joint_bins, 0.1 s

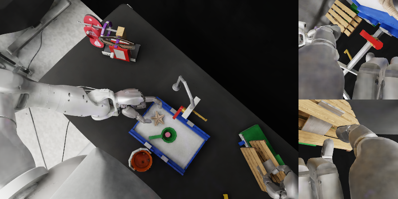R joints 56 -74 30 99 -88 17 -22, 485 -339 195, 9 24 -97, -92 39 1, 14, tips -39 -87 192, -35 -105 191, -19 -80 96, 0 -82 92, 20 -87 81. L joints 40 -60 8 96 -77 -33 16, 369 106 111, 12 -88 -46, 99 12 3, 59, tips -50 67 200, -48 135 200, -17 78 100, 1 80 93, 21 83 84. Camera 261 25 998, 15 14 -98, 68 -73 0

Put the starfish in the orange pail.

128 128 128 128 128 128 128 46 128 128 128 128 128 128 128 128 128 128 128 128 128 128 128 128 128 127 126 124 127 128 164 128 128 128 128 128 128 128 128 128 128 128 128 128 128 128
